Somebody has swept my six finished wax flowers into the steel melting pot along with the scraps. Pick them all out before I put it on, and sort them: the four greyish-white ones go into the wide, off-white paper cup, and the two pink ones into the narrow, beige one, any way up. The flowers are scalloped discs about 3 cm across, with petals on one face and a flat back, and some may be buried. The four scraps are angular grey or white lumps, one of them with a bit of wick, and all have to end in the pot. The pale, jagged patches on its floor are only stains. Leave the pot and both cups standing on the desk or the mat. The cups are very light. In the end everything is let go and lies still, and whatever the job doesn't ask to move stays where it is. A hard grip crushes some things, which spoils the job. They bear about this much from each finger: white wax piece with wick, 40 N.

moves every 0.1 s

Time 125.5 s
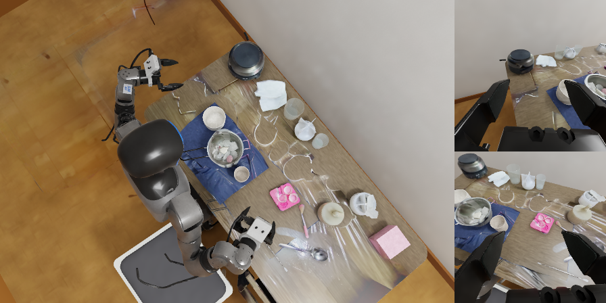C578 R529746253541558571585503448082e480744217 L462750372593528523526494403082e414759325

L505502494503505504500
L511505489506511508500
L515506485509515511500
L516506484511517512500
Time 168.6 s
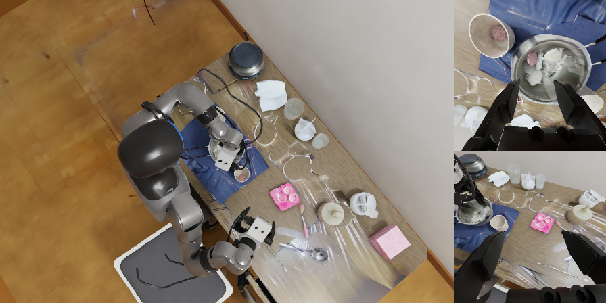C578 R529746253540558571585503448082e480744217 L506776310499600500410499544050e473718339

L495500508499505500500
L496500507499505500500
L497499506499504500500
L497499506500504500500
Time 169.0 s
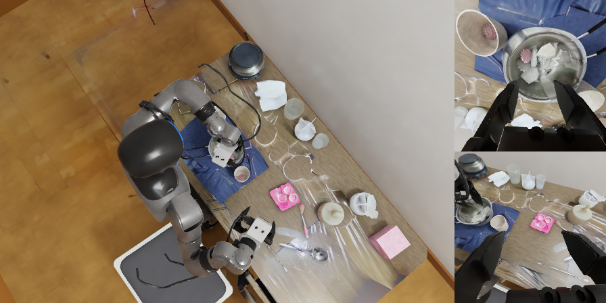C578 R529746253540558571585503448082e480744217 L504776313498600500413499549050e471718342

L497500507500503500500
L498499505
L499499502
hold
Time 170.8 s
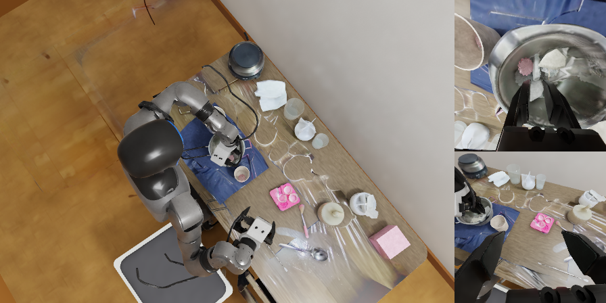C578 R529746253540558571585503448082e480744217 L504788312501599487416508553018e469726343

L500516499
L500513499
L500507500500500500482
L500504500500500501482
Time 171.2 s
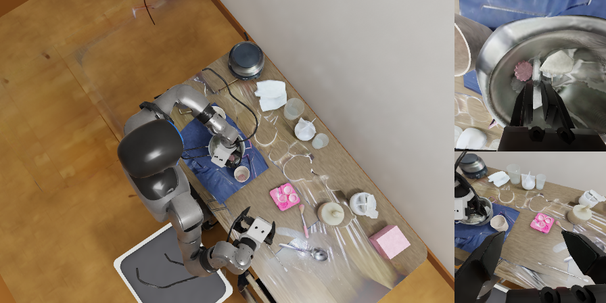C578 R529746253540558571585503448082e480744217 L505791311502599487416508553010e469728342

L499502500500500501491
L499502499500500501491
L499502499501500500491
L499492501
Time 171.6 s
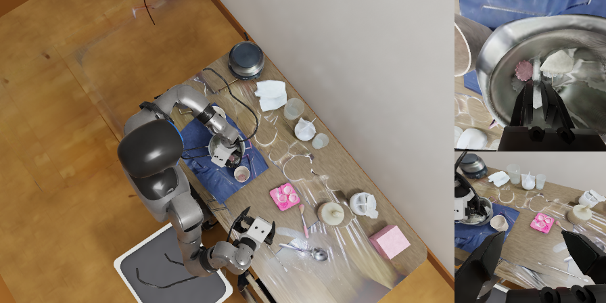C578 R529746253540558571585503448082e480744217 L505791311502599488416508553010e469727342

L498482502
L498476503500502501491
L499475503500503501491
L498483503503511502491
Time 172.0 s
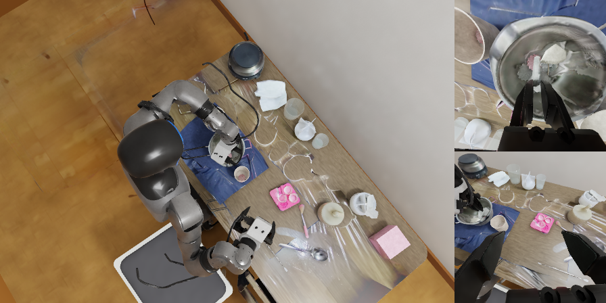C578 R529746253540558571585503448082e480744217 L505784313501599489417507556010e469724343

L497490504505517502491e502496499
L498497506507521502491e503499497
L500498508508522501491
L499499508509522501491
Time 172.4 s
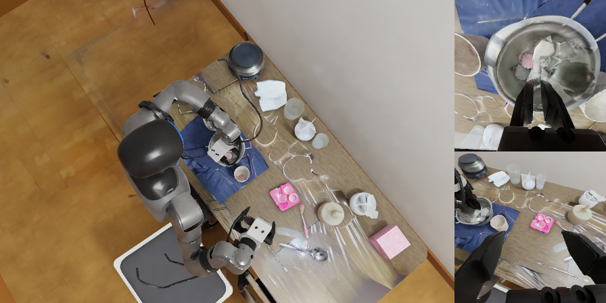C578 R529746253540558571585503448082e480744217 L504783315498600496432501574010e470722343

L499499510509522501491
L498500510509522502491
L498500511509522502491
L498500510509522502491
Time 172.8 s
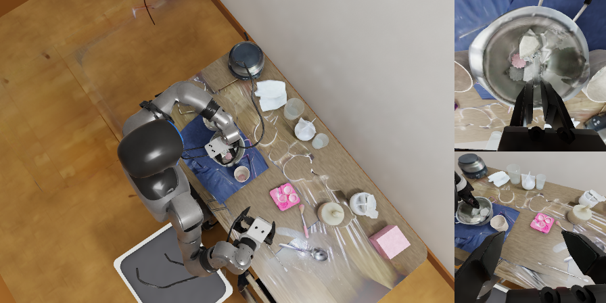C578 R529746253540558571585503448082e480744217 L504783318497600506454493588010e472721341

L499500511509522502491
L499502510509521502491
L499503510508519502491
L499507508506512501491
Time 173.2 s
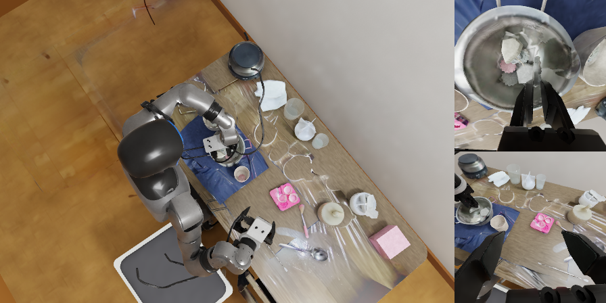C578 R529746253540558571585503448082e480744217 L503783320498599516476484596010e473720339

L500510507503505500491
L500513506
L500514505
L500514504
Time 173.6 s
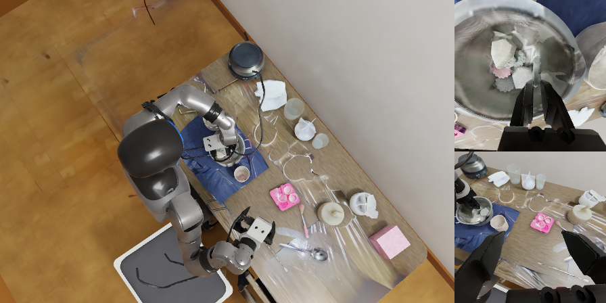C578 R529746253540558571585503448082e480744217 L503788322498599517478483596010e473722339

L500514504
L499509504
L499504503e499507500
L499502503502501501514e499505500
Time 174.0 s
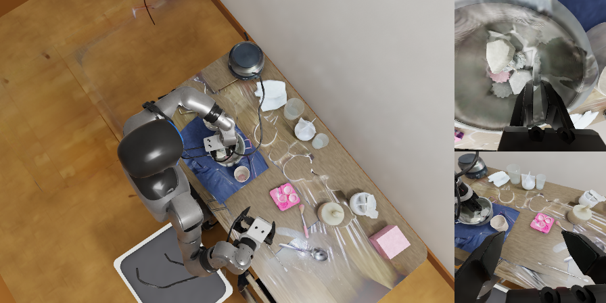C578 R529746253540558571585503448082e480744217 L503790322499599516479484596011e473724338

L499502503502500501510
L500500504502500501507
hold
hold
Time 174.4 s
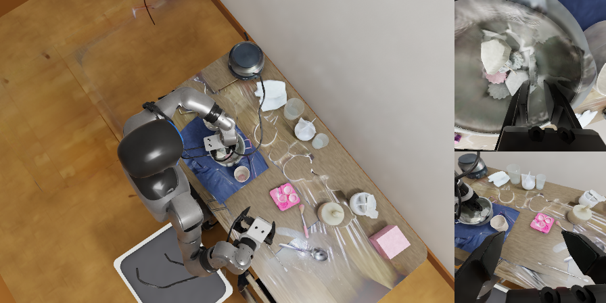C578 R529746253540558571585503448082e480744217 L503791323498598518479482596020e473724338

hold
L500487497
L500473494
L502468485494502500500
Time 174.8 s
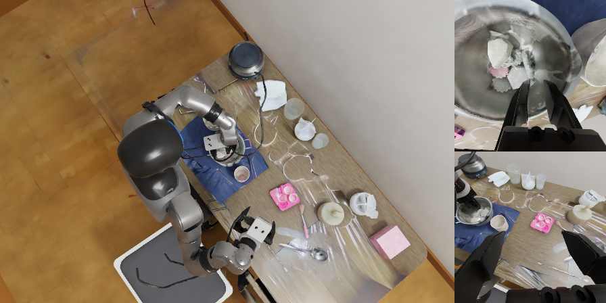C578 R529746253540558571585503448082e480744217 L504785322498598518480482596020e473722338

L503471479489504500500
L504476474485506500531
L505478471483507500531
L503486480488505500518
